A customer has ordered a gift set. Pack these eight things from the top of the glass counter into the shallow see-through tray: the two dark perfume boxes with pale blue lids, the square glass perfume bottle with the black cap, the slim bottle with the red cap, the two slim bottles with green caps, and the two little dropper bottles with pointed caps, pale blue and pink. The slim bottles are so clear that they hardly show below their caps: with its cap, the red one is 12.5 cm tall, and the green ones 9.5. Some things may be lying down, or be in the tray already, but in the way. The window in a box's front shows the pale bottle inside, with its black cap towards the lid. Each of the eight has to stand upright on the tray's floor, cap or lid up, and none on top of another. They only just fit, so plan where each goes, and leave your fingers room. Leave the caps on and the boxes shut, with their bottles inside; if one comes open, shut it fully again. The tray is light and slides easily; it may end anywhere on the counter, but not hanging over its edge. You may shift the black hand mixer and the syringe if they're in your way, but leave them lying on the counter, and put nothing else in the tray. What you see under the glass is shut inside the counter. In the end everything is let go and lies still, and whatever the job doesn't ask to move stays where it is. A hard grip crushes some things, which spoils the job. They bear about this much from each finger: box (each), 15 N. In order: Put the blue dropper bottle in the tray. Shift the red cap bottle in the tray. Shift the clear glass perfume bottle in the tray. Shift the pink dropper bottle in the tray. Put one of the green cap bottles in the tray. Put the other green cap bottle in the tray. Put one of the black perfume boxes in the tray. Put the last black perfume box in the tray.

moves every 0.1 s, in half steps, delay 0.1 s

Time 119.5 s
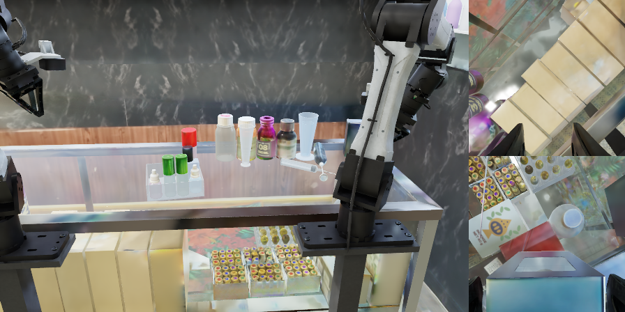C522 R587581466461590517538499592081 L393556441520594527575503434033

L499488487500504492500
L499488487501504490500
L504486487500504489500
L510486487499506490500
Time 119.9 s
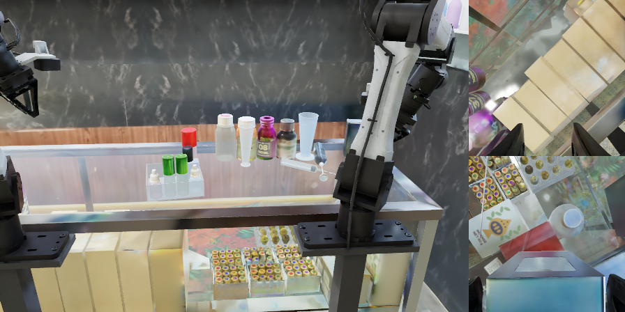C522 R587581466461590517538499592081 L390556440520594527576503435033

L516486487500506492500
L516486487500506492500
L516486487500506492500
L516486487500506492500
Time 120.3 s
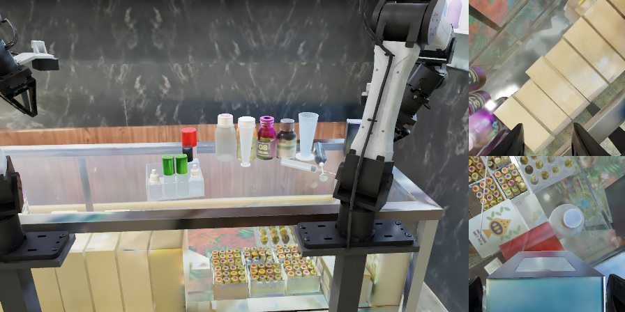C522 R587581466461590517538499592081 L390556441520594527576502435033

L514488489500504492500
L510492490500502494500
L507496493
L503496497
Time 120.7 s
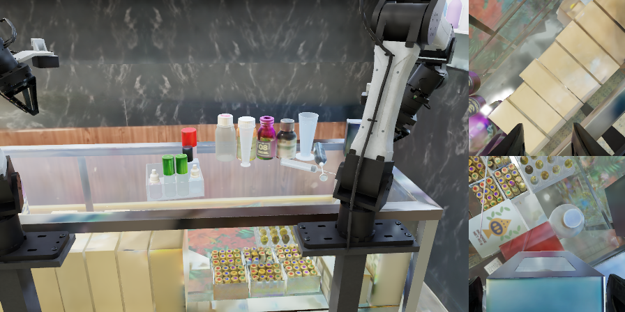C522 R587581466461590517538499592081 L392555439524594526575499433033

hold
hold
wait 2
R500500500500502500495
R500500500500502500495
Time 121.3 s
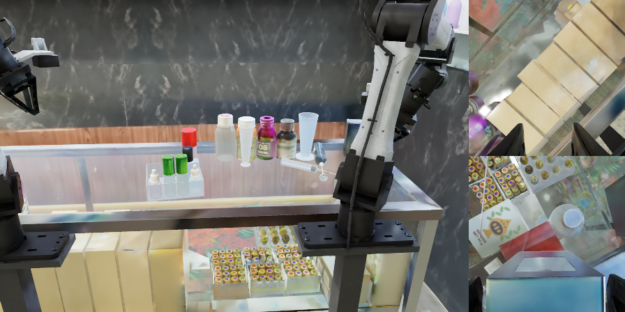C522 R587581466461590517538499592080 L392555439525593526574499433033

R500500500500500500494
R501498501500500500494
R501498501500500500494
R501498501500500500494
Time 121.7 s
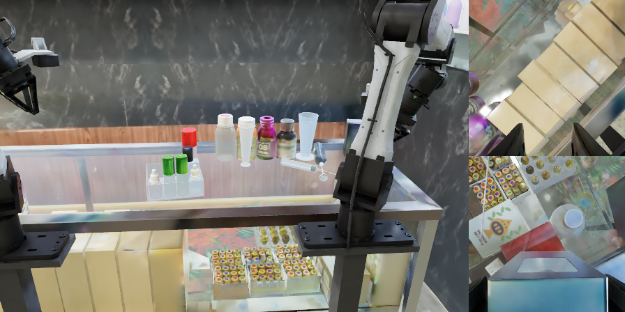C522 R587582465461590517538499592072 L392554439525593526574499433033

R501498501500500500494
R501498501500500500494
R501498501500500500494
R501498501500500500494
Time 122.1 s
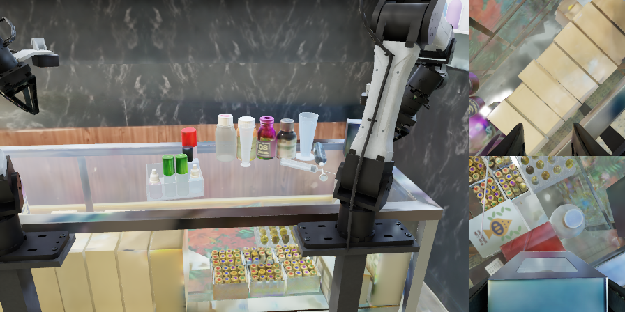C522 R587582465461590517538499592064 L392554439525593526574499433033

hold
hold
hold
hold
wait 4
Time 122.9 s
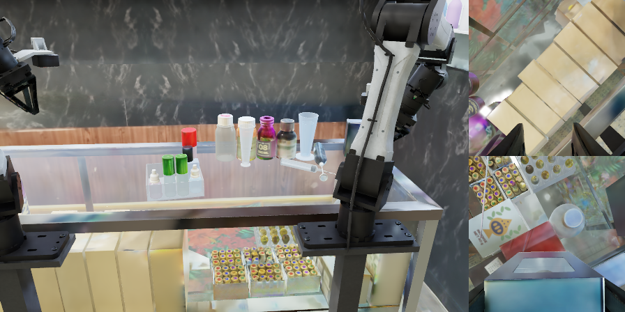C522 R587581466461590517538499592061 L392554439525593526574499433033

hold
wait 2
R499476501
R499452501
R482416499500504500500
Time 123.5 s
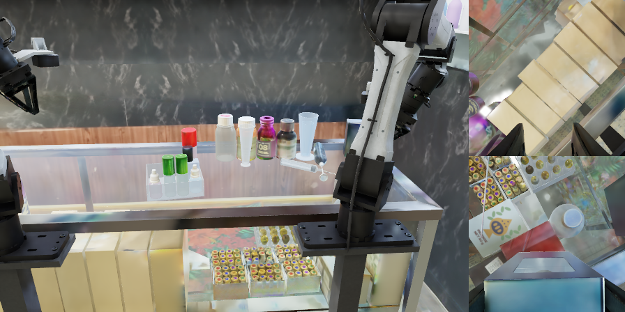C522 R587580466461591517538499592061 L392554439525593526574499433033

R459392490499508501500
R428406481497512503500
R405420478500516500500
R394442478501518501500
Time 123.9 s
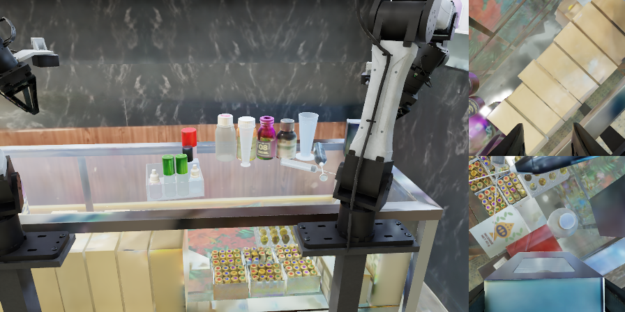C522 R584567466463591519542498591061 L392554439525593526574499433033

R394462478499522504500
R400472484499524507500
R402474490500526506500
R429480497504520504500
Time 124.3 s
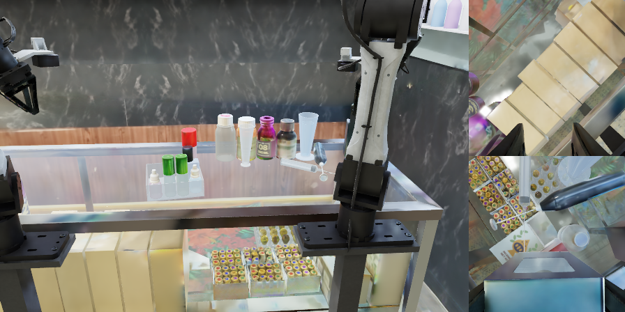C522 R568561462464591519549501587061 L392554439525593526574499433033

R432480500507522501500
R429480505510522501500
R414478504511524500500
R435480508513520499500
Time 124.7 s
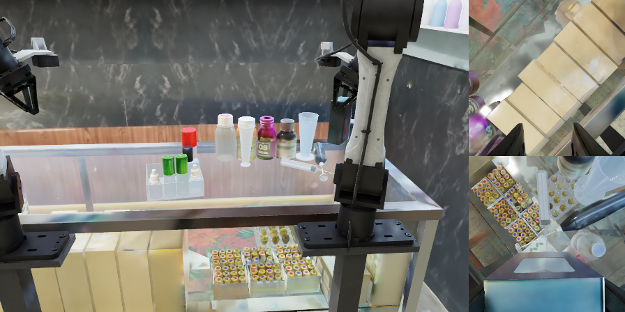C522 R556557460465591520556504583061 L392554439524593526574499433033

R442480510513524499500
R439482512510526499500
R424480508511526497500
R439480510513522499500
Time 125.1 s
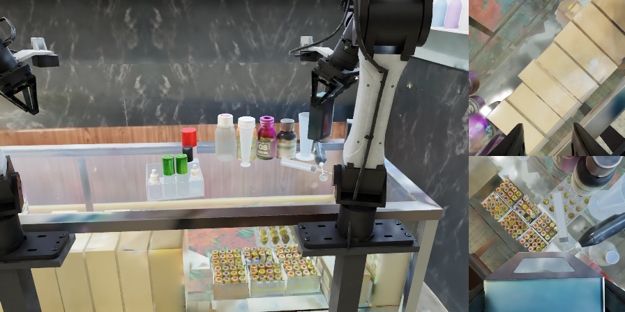C522 R544554458466592521562504578061 L392554439524593526574499433033

R443476511514524500500
R441474517514528500500
R424470517516526499500
R438468520517524500500
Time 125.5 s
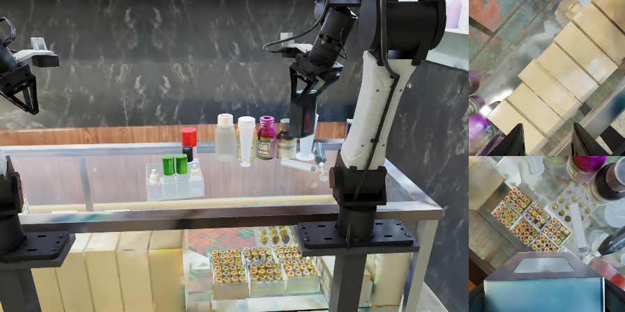C522 R533552455470593521568505573061 L392554439524593526574499433033

R439462524521528502500
R432456528525530503500
R415450528527530504500
R432452531527526507500
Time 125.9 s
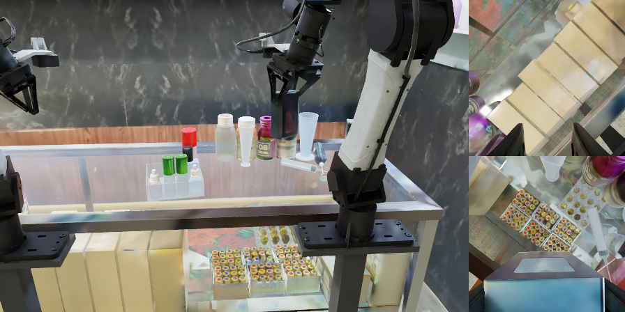C522 R523551452475594521573505568061 L392554439524593526574499433033

R433458535525530509500
R426466534524532507500
R407468531523530506500
R423468534523526509500
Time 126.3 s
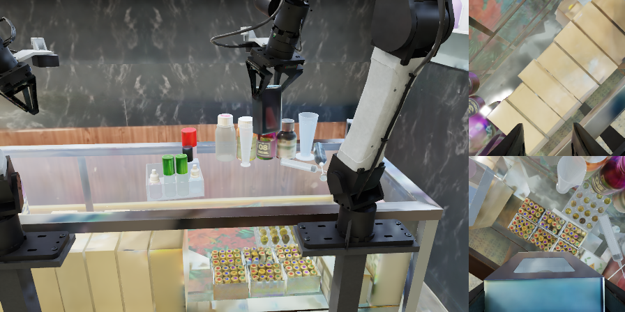C522 R512549450478594525579502561061 L392554439524593526574499433033

R425466538524530510500
R419464532523532511500
R399462526523530511500
R419468524520524511500
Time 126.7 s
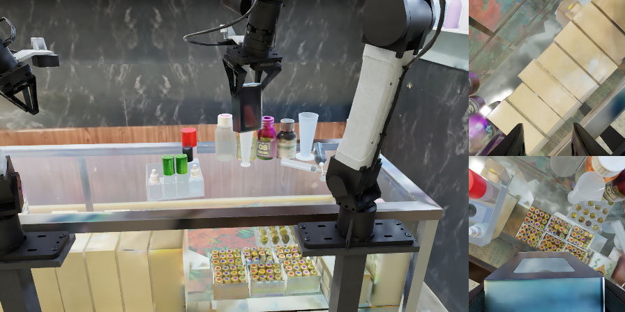C522 R501547450482594528584500554061 L392554439524593526574499433033

R425468524518528510500
R424468519520528509500
R407464517520530509500
R426472511517524509500
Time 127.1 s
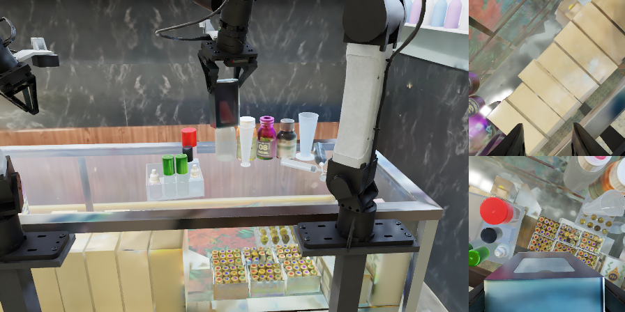C522 R489545450484594532589499546061 L392554439524593526574499433033

R431476512516526507500
R429476511514528506500
R412476511514528506500
R428482507514522506500
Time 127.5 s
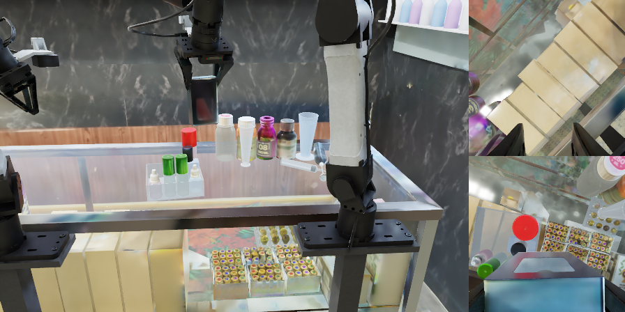C522 R477543449488593534593499537061 L392554439524593526574499433033

R435492505513524504500
R436498504513524504500
R422500507513524504500
R431502504513520504500
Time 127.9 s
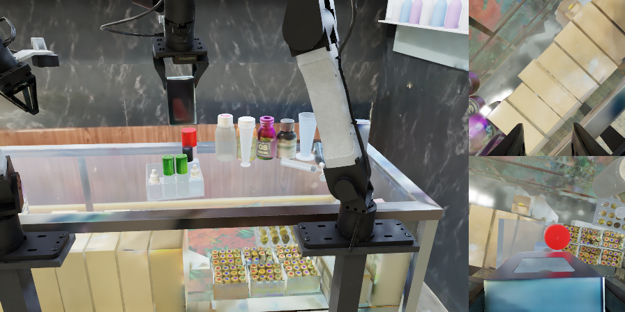C522 R465544448491593535596499528061 L392554439524593526574499433033

R453512510513516504500
R473516513514512503500
R479518515514508503500
R474524517514506503500
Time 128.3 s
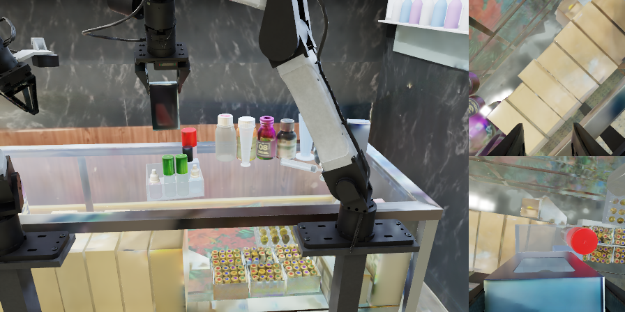C522 R459546448493593536598499522061 L392554439524593526574499433033

R472524517513504504500
R466522517514502506500
R462520518514502509500
R462520518514502509500
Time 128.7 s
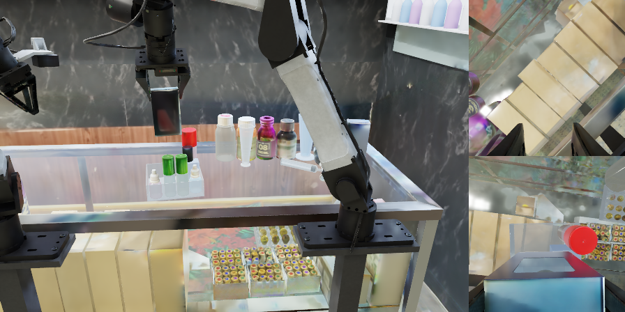C522 R459550448496593535598497520061 L392554439524593526574499433033

R462520518514500509500
R463518517516500507500
R467512515516500507500
R469506514516500507500
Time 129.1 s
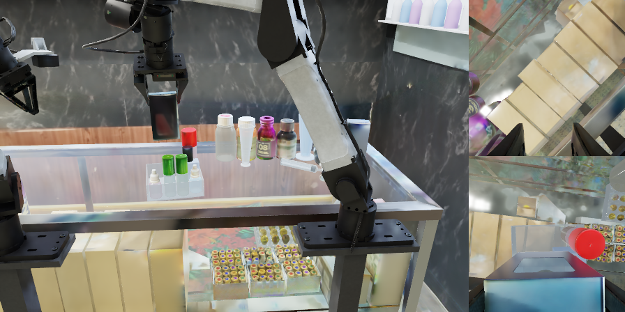C522 R458552449496593535598497520061 L392554439524593526574499433033

R472504514514500506500
R473502515514500506500
R473502515514500506500
R474500514513500507500
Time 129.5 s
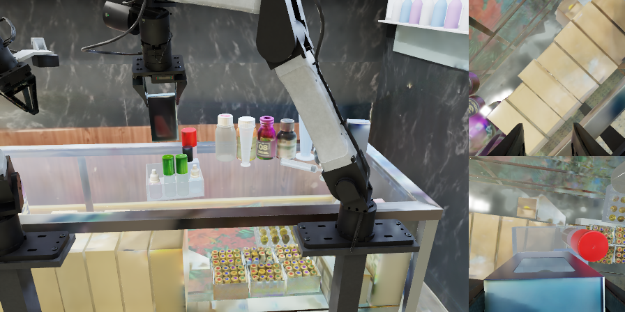C522 R457553449496593536598497520061 L392554439524593526574499433033

R480498511510502507500
R486498508506502506500
R491498506504502504500
R496500504
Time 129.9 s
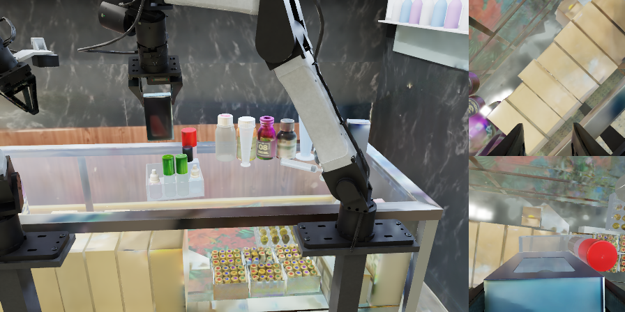C522 R454553450494591541598498519061 L392554439524593526574499433033

hold
hold
hold
hold
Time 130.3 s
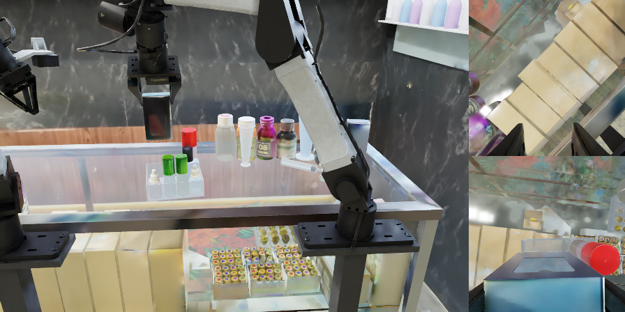C522 R454553451493591542598499519061 L392554439524593526574499433033

R503506500
R504510501
R504512504499502501500
R503502506
R500492506
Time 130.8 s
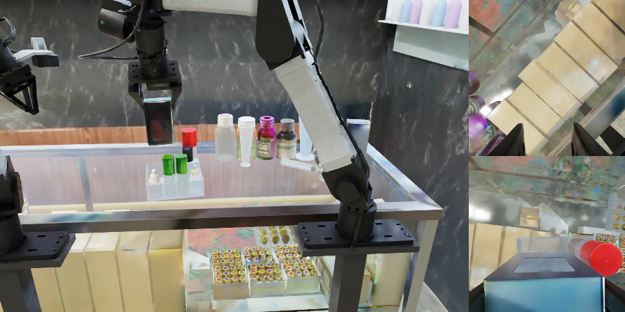C522 R454556451495591541598497519061 L392554439524593526574499433033

R500486503500500506500
R501486501
R503486500
R503486500
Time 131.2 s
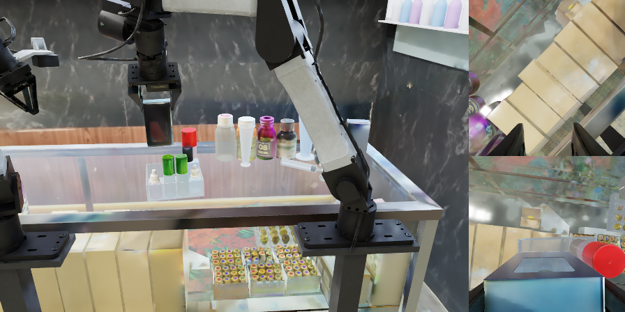C522 R454557451495591541598497519061 L392554439524593526574499433033

R501492501
R499498501
R499500501
R501502501
R501504501
R501502501
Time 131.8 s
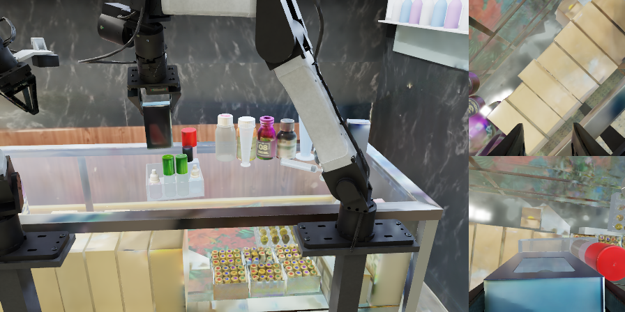C522 R454559451495591541598497519061 L392554439524593526574499433033

R501496501501500507500
R499494501501500507500
R501492501501500507500
R499488501501500507500
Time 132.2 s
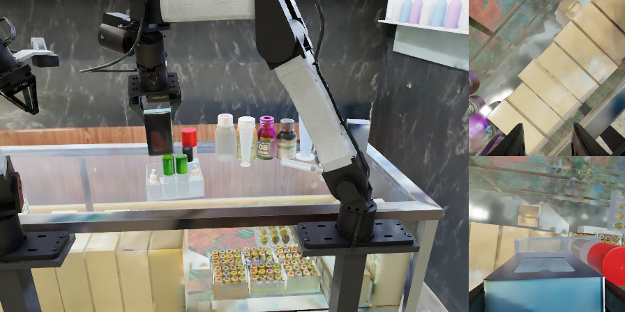C522 R454562451496591540598496519061 L392554439524593526574499433033

R501492501501500507500
R501488501501500507500
R501490501501500507500
R500490500501500507500
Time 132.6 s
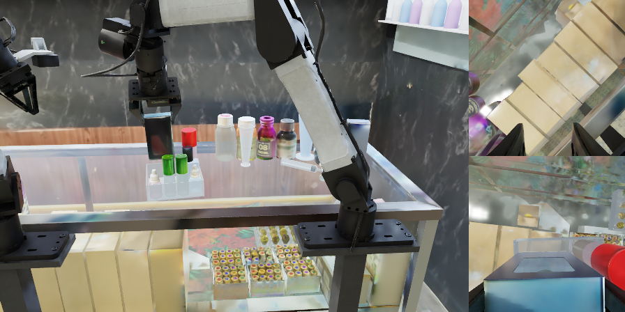C522 R454565451496591540598496519061 L392554439524593526574499433033

R501488501501500507500
R501490501501500507500
R501490501501500507500
R501486501501500507500
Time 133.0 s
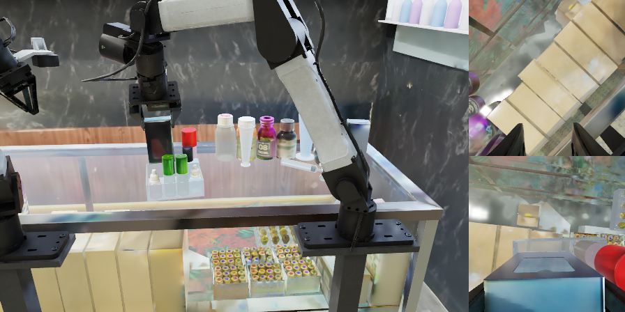C522 R454567451496591540598496519061 L392554439524593526574499433033

R501488501501500507500
R499488501501500507500
R501488501501500507500
R501490501501500507500
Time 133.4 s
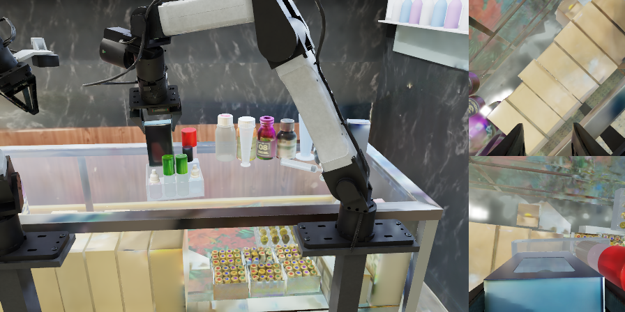C522 R454569451496591540598496519061 L392554439524593526574499433033

R501494501501500507500
R501488501501500507500
R499488501501500507500
R499488501501500507500
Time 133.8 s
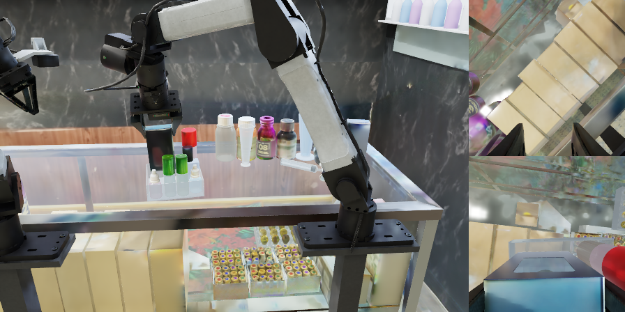C522 R454572451497591540598495519061 L392554439524593526574499433033

R499488501501500507500
R501492501
R501492501500500506500
R501490501
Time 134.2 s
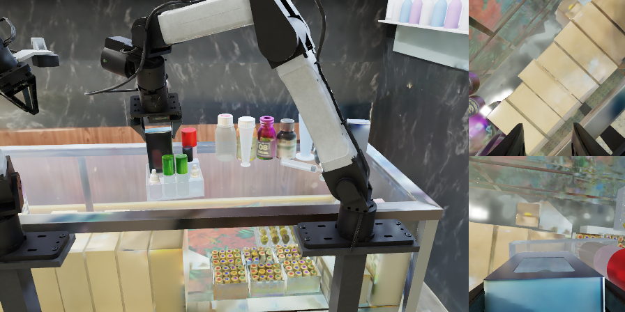C522 R454574451496591540598496519061 L392554439524593526574499433033

R499490501501500507500
R499494501500500506500
R501494501
R499494501
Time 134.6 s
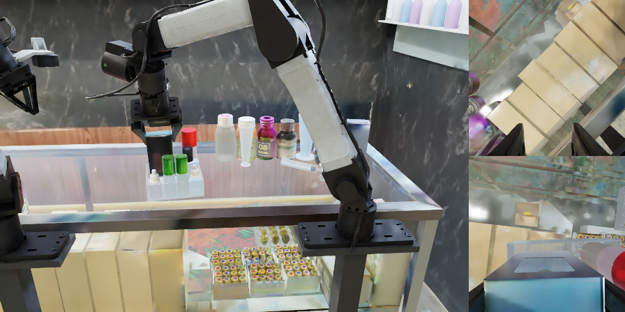C522 R454576451496591540598496519061 L392554439524593526574499433033

R499498501
R501498501
R499498504
R497498506
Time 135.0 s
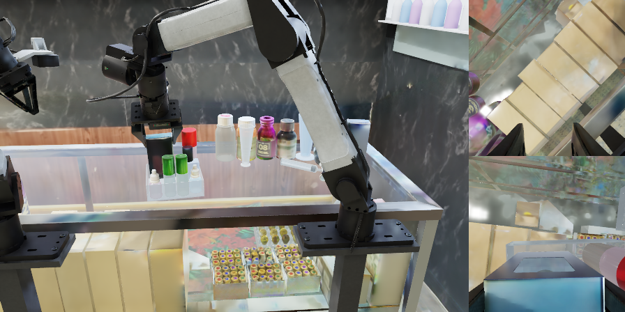C522 R454577451496591541598496519061 L392554439524593526574499433033

R496496507
R497502508
R499508510
R499508510
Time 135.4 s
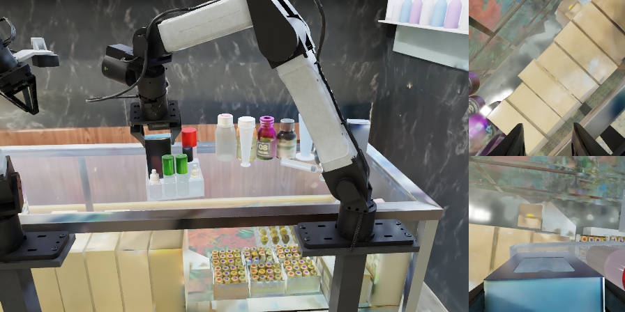C522 R453577451495591541598497519061 L392554439524593526574499433033

R500514508
R501518507
R500518506
R500512506
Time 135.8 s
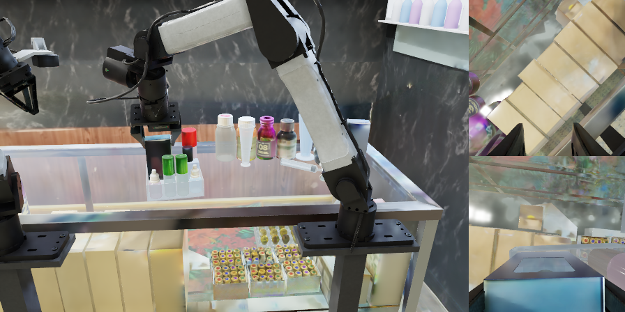C522 R453579452494591541598498518061 L392554439524593526574499433033

R500508506
R500508506
R500508506
R500508506
R501508504
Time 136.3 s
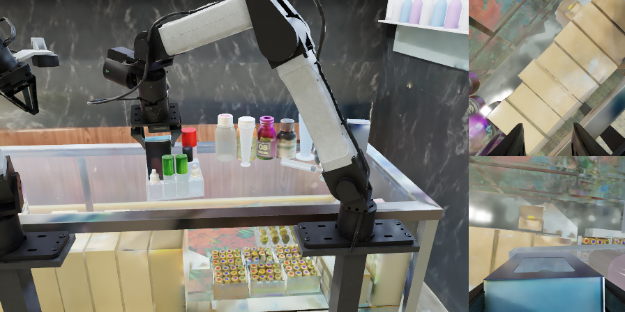C522 R453579452494591542598498518061 L392554439524593526574499433033

R500508500
R500508500
R500508500
R500506500
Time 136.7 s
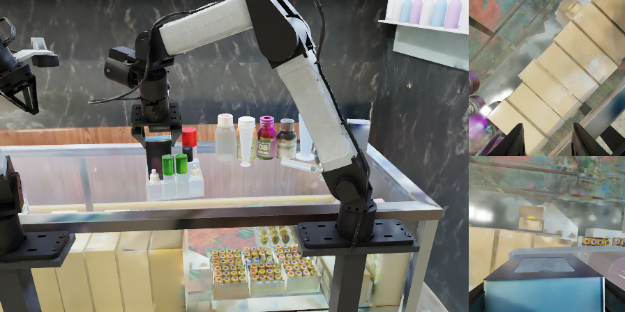C522 R453579453494591541598499518061 L392554439524593526574499433033

R501506499
hold
hold
hold
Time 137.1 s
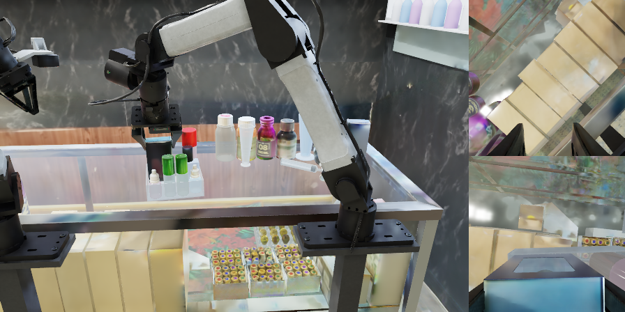C522 R453580453494591541598498519061 L392554439524593526574499433033

hold
R501502499
R501504499
R500502500499500499508
R499500499499500499508
R497500500500500500505
hold
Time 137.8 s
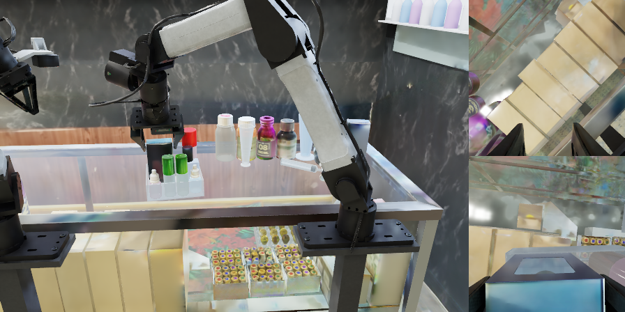C522 R453580452494591540598498519068 L392554439524593526574499433033

hold
hold
R497478500
R497456500
R499442499
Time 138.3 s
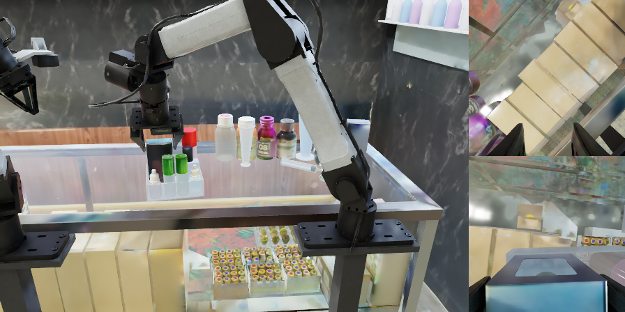C522 R452580453494591541598498519068 L392554439524593526574499433033

R506442497
R514438494
R516426493499502493500
R547408504499504493500
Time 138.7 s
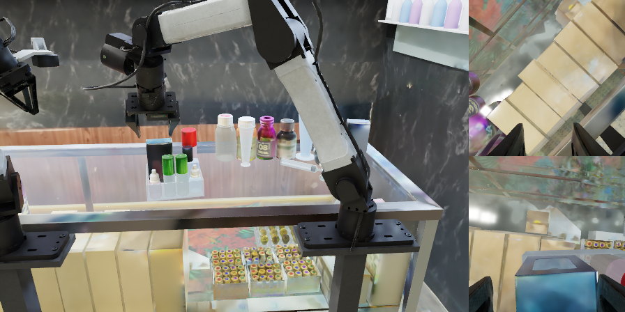C522 R450571454491590542598501519068 L392554439524593526574499433033

R582402515497508489500
R613432517496510487500
R623440519497508492500
R619446512500506497500
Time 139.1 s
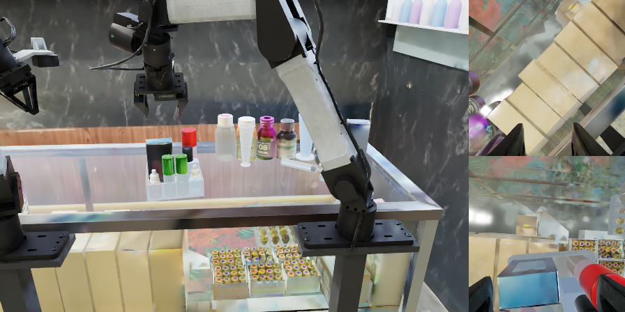C522 R458562458496591541599498514068 L392554439524593526574499433033

R583462499
R576478500
R576488503500500500500
R593488509
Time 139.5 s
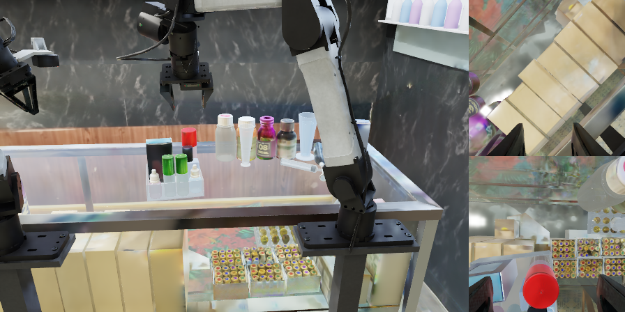C522 R472559461500591540599495511068 L392554439524593526574499433033

R565472512504502507500
R558468513504500510500
R561476513504500510500
R579486515503502506500
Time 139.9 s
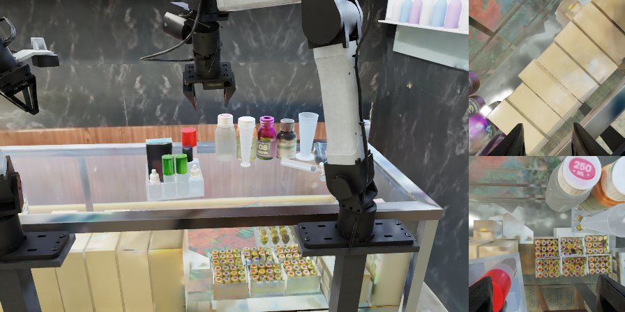C522 R484559464502592540600494508068 L392554439524593526574499433033

R561482510504500507500
R555478510506498509500
R559480512506498509500
R579482515504500507500
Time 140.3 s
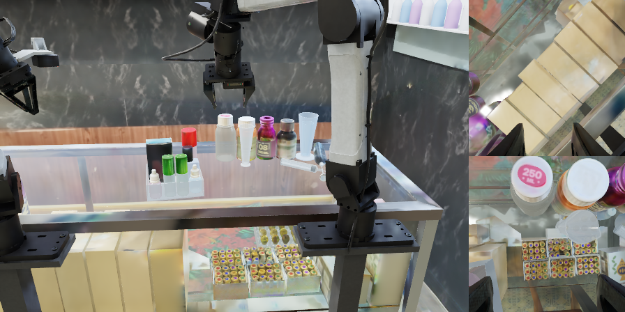C522 R495559467503592539600494505068 L392554439524593526574499433033

R558480510504500507500
R555480510507498507513
R558484510506498506513
R578486513504500507507
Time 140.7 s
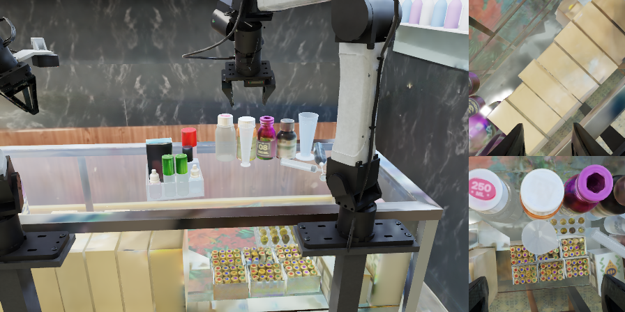C522 R507559470504592539600495502077 L392554439524593526574499433033

R558482510506498506500
R554480509507496507500
R555482510507496507500
R573484514506500506500
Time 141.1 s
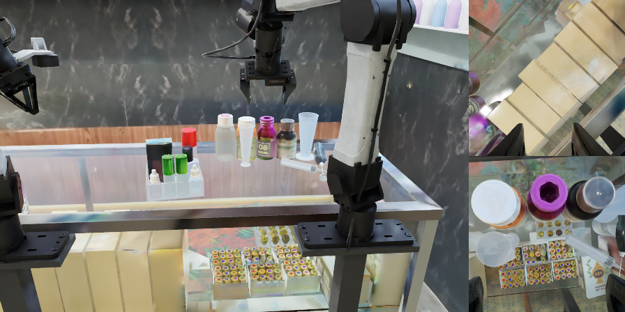C522 R518559473505592539600495499080 L392554439524593526574499433033

R555482510506498506500
R548482509506496506500
R554484509506494506500
R573484514508498506500
